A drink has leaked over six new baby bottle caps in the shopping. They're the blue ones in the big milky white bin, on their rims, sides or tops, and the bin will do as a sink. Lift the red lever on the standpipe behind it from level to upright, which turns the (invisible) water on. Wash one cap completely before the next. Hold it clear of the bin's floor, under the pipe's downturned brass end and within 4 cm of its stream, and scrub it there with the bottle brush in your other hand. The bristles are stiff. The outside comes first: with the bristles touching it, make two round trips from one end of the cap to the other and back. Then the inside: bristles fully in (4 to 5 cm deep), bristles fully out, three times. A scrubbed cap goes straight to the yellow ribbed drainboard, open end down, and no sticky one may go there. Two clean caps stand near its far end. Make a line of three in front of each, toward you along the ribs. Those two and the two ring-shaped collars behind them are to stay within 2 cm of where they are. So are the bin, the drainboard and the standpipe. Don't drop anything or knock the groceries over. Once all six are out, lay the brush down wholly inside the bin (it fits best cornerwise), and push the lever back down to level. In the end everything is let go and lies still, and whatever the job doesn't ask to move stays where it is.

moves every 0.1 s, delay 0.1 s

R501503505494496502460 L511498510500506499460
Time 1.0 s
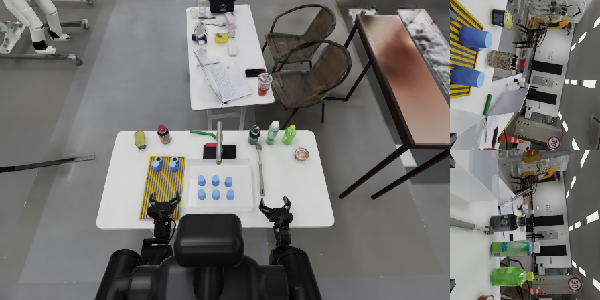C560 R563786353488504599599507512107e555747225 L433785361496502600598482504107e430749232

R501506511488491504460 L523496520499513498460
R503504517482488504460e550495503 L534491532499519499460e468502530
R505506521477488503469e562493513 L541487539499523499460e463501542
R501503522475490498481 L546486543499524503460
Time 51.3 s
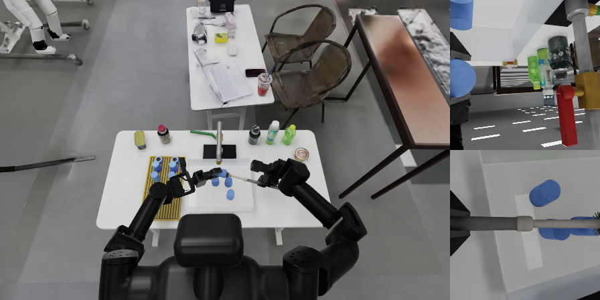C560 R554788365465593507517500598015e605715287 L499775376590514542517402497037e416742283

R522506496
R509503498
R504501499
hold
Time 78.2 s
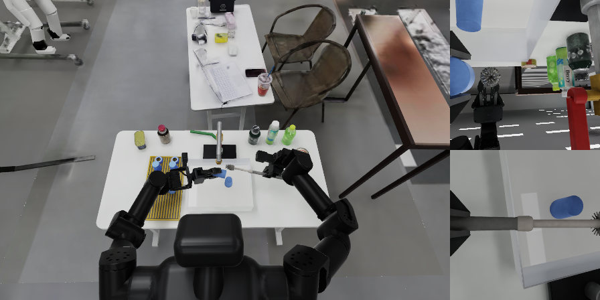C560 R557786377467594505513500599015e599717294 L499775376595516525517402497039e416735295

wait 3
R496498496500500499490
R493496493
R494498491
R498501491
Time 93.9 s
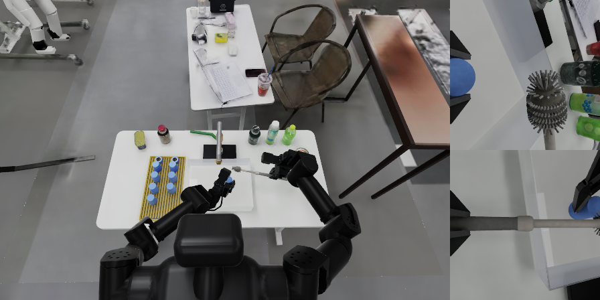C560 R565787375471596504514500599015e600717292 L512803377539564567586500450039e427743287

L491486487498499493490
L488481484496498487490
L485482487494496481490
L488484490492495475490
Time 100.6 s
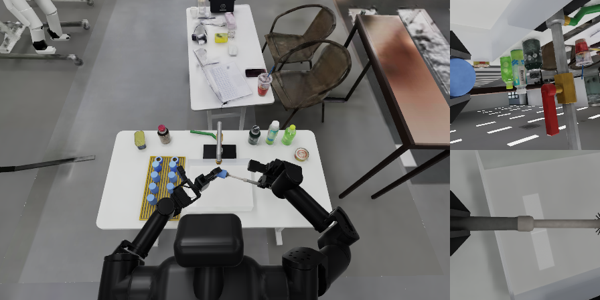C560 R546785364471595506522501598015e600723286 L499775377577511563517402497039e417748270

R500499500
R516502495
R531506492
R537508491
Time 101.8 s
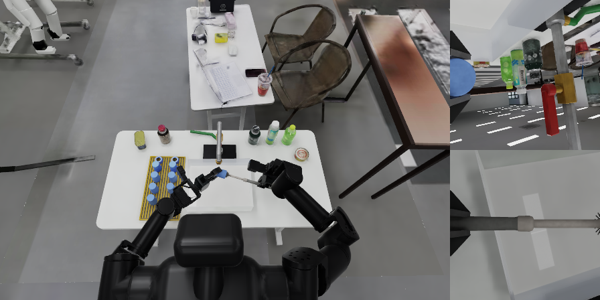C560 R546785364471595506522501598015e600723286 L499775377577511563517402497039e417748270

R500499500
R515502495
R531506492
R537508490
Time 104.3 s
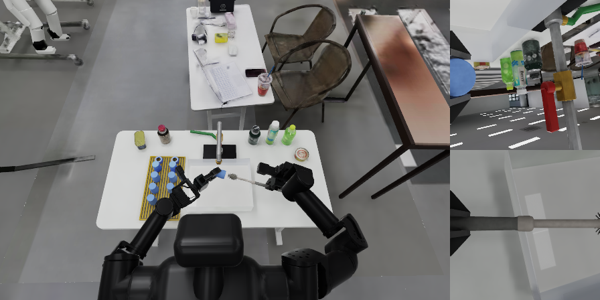C560 R559787361471596506521500598015e604721280 L493773376575516564524403495039e411746267

L447500481505496527490
L443500477505495529490
L443501475504495529490
L441505476502494529490
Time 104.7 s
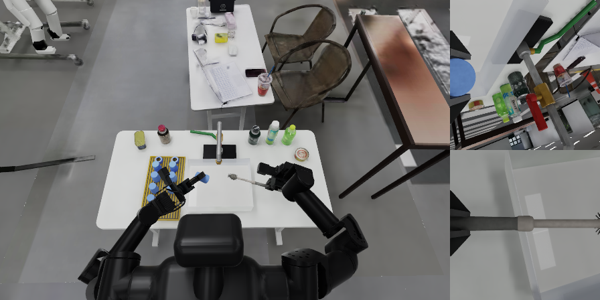C560 R559787361471595506521500598015e604721280 L471773369558539571562422492039e396740257

L440508477502492529490
L446515478501492529490
L454521478500492528490
L462526480500493528490
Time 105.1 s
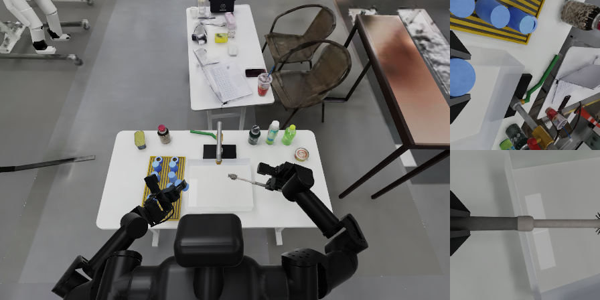C560 R560787361471595506521500598015e604721280 L448778361527557578590456501039e386733249

L469532480499493528490
L477538483499494525490
L482542485499495522490
L490536489499496513490
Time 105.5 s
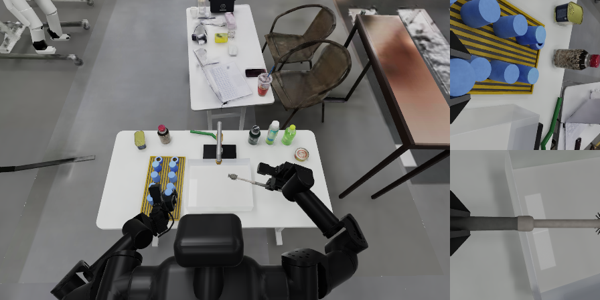C560 R560787361471595506521500598015e604721280 L436793354496562578599493510039e387733246

L497527495499498506490e514511496
L498518499500499503490
L499513499
L499506500
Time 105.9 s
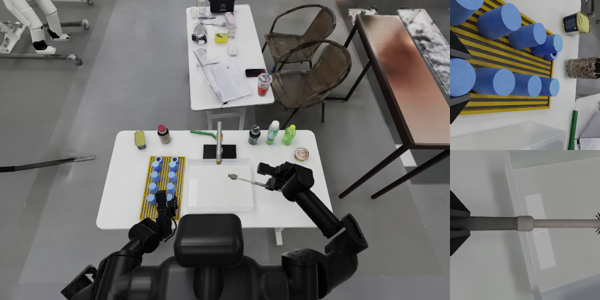C560 R560787361471595506521500598015e604721280 L435801353491562578599499512039e391737245

L500502500
hold
hold
hold
R487497501500493500490 L499500500500500500520
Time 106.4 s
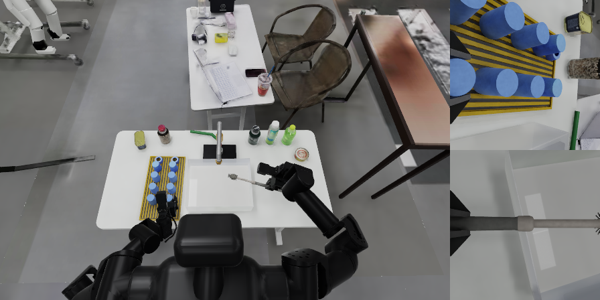C560 R560787361471595506521500598015e604721282 L435801353491562578599499512039e392737245

R474493502499485501490 L499499500500500500520
R456488505500477502490 L500490498500500500515
R447485508502473503490 L500481497
R441483510509474506490 L502470491
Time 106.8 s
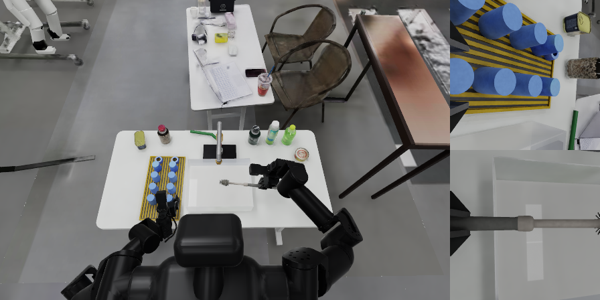C560 R544784361468595496491501600015e600722287 L436798352491562578599498512057e390736244

R442482512515477508490 L504463484500499500500
R445486511519481509490 L500471482500500500540
R447489512523484511490 L494482483500502501540
R455504513518487505490 L493493489499501501537
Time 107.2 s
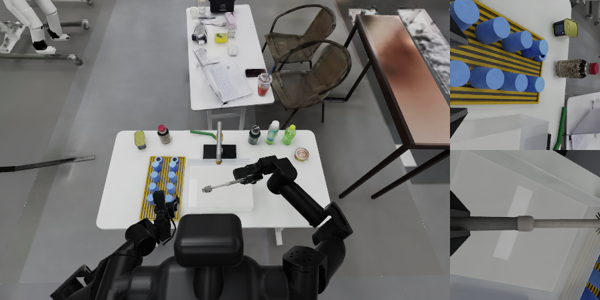C560 R521777368454588512465470589015e593724292 L436786346491562578599499512088e386732242

R461518515512489497490 L497499495499500501519
R472536519502491486490 L499500499500500500508
R484549521493493478490
R491549518492496480490
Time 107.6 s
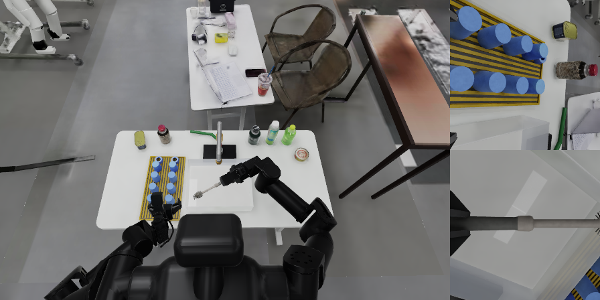C560 R511792374468594510449474582014e580726300 L435785345491562578599499512107e384730241

R496545514493498483490
R500536508495499489490
R498524505498499495490
R500515503
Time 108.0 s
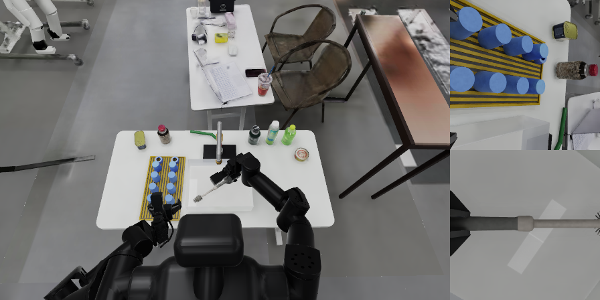C560 R510808377483599502444489582015e564724309 L435786345491562578599499512107e384729241

R500510501
R500505501
hold
hold
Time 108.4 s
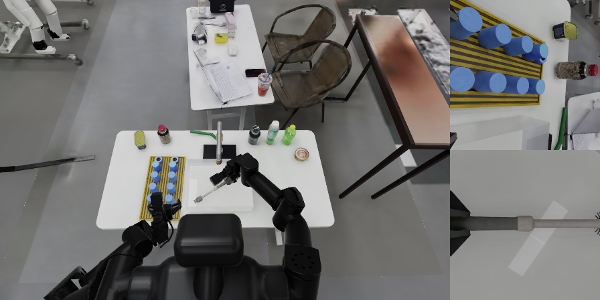C560 R510810378484599502444489582015e561724309 L435785345491562578599499512107e384729241

hold
R500500500500500499515
R500499500500500499515
R501491500500501501512
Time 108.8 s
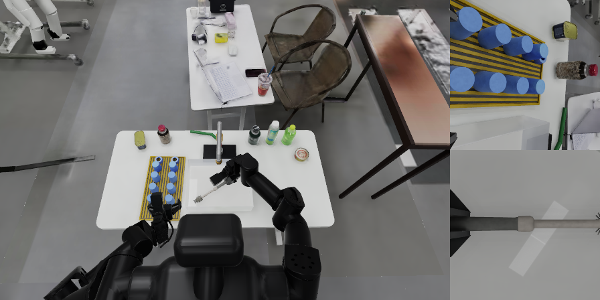C560 R510810378485599502444489582025e562724309 L435785345491562578599499512107e384729241

R502483501499502503500
R504481505497511511500
R505482508496519519500
R507487510494523524500
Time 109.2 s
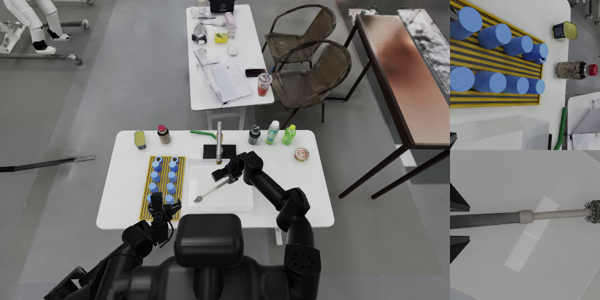C560 R511803380470595502459485590028e566725307 L435785345491562578599499512107e384729241

R506492510492526527500
R507491511491527528472
R508489510490527528472
R507480511490526528484
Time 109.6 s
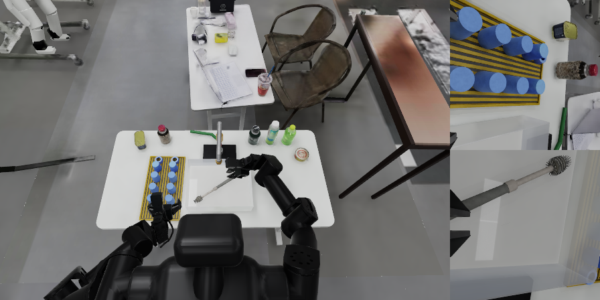C560 R512798384436576509502489599000e571729301 L435785345491562578599499512107e384729241

R507474511489525528500
R505464513489524529500
R504459514488524529500
R502457515487525528500
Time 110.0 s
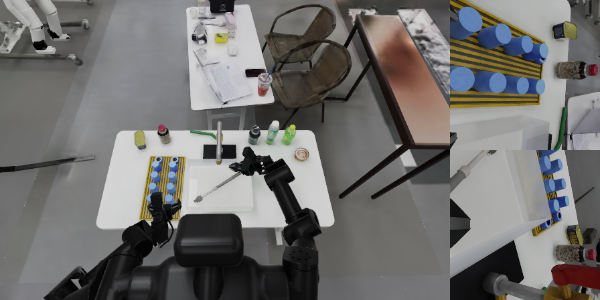C560 R514785390416548526537516591000e573735294 L435785345491562578599499512107e384729241

R499457516487525527500
R497460517487524527500
R497462518486525527500
R496464518485526526500
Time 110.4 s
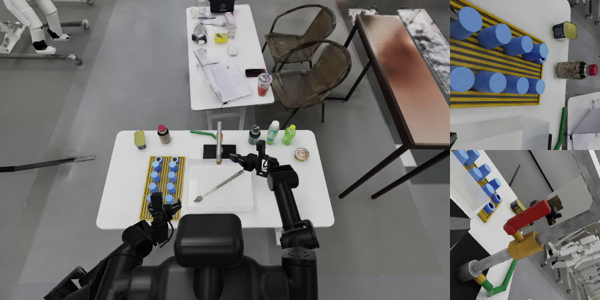C560 R513769398417524551555552565000e568740287 L435785345491562578599499512107e384729241

R496465519486525526500e475513485
R497468517488523524500e476510488
R498475515488520521500
R497480510492514516500
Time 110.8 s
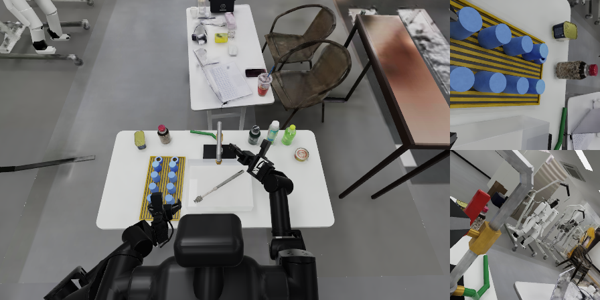C560 R511758406434512574550581532000e558745282 L435785345491562578599499512107e384729241

R499485507495510511500
R501491504498505506500e500502496
R500496500e505501498
hold
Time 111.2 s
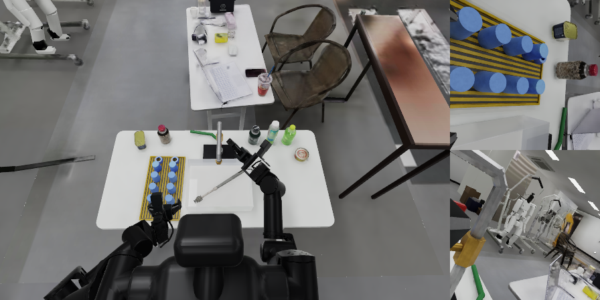C560 R511754407439509579544586524000e553746281 L435785345491562578599499512107e384729241

hold
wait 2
R493501510
R485503520
R474499519
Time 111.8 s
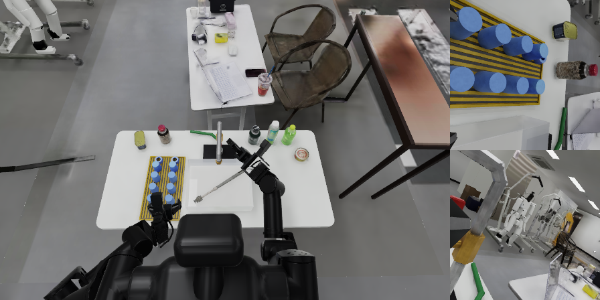C560 R509756411439509579544587524000e552745283 L435785345491562578599499512107e384729241

R469496513e498493514
R465498506
R465501502
R465506500
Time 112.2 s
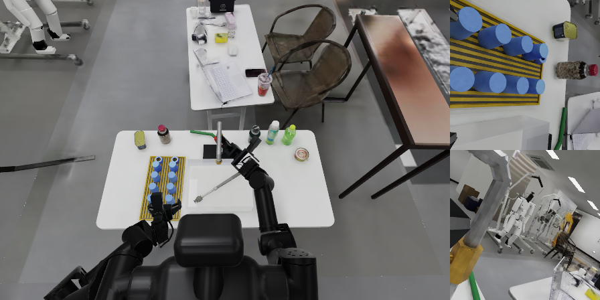C560 R497756414440509580544587524000e550743288 L435785345491562578599499512107e384729241

R465511499
R471518499
R476521499
R485517500
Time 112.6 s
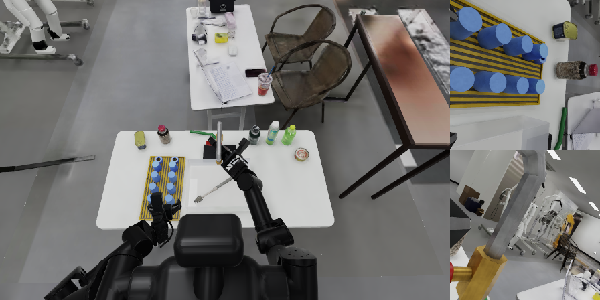C560 R486763414440508579544587524000e548741291 L435785345491562578599499512107e384729241

R489511500
R494506500
R497506498
R508500486
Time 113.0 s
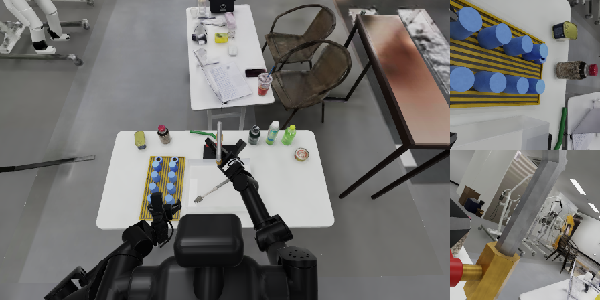C560 R484764415439507579543587525000e550741291 L435785345491562578599499512107e384729241

R517494475
R534493466e549514468
R545492461501499499500e559509464
R548500456501498497500
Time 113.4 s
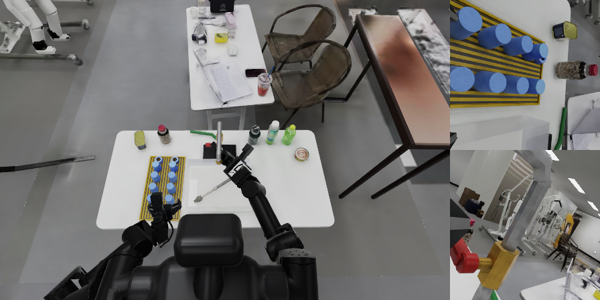C560 R496761403439509579544586525000e562744280 L435785345491562578599499512107e384729241

R547500456
R545501461499501500540
R541500466500501500540
R529500476500501500540
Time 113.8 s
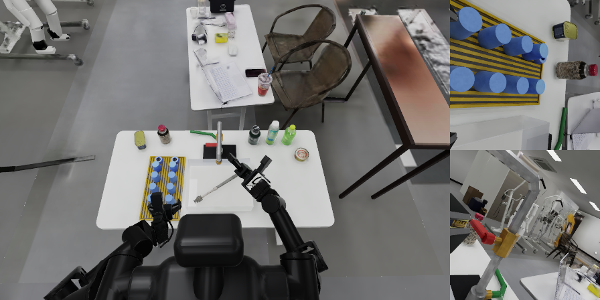C560 R514760387439508579544586525030e578745266 L435785345491562578599499512107e384729241

R521501484500501500540
R509498492500500500540
R504498498500500500540
R500497500501500500536
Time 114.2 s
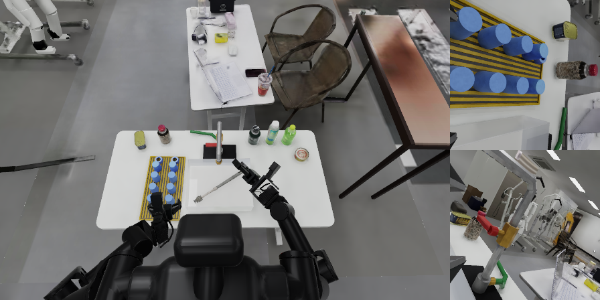C560 R520761383440509579544586524084e583744260 L435785345491562578599499512107e384729241

R500498500501500500522
R500498500500500500510
R500498500
R500498500
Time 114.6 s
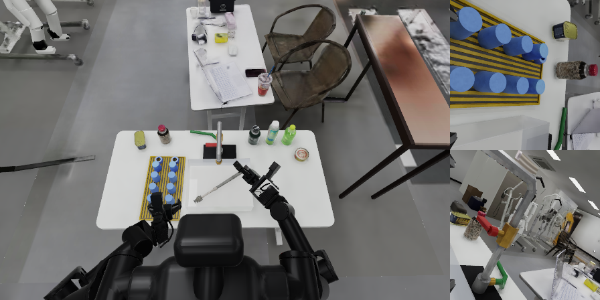C560 R520761383440509579544586524107e583744260 L435785345491562578599499512107e384729241

hold
hold
hold
hold
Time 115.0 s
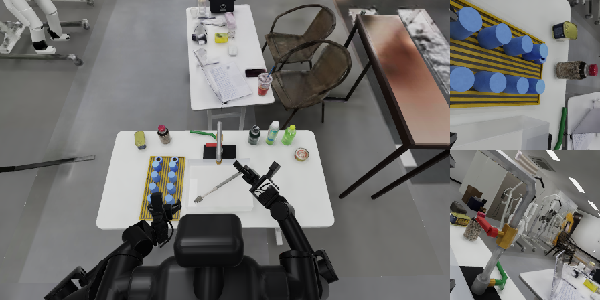C560 R520760383440509579544586524107e583744260 L435785345491562578599499512107e384729241

hold
hold
hold
hold
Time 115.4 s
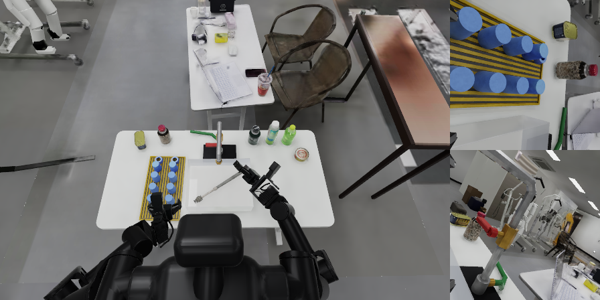C560 R520760383440509579544586524107e583744260 L435785345491562578599499512107e384729241

hold
hold
hold
hold
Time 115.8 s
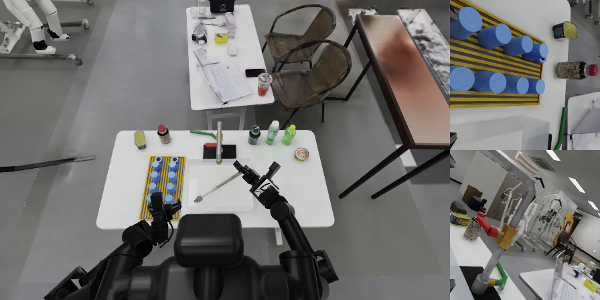C560 R520760383440509579544586524107e583744260 L435785345491562578599499512107e384729241

done
